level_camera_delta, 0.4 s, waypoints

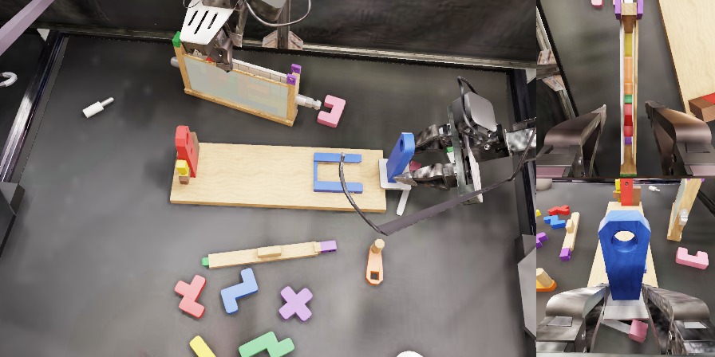R 198 647 326, -87 50 4, 4 0 100, 34. L -60 572 484, 17 98 -5, -35 2 -94, 41. Camera 699, -1 90 43, 100 1 0

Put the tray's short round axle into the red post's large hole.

R500500500500500500466 L502526497499501502501
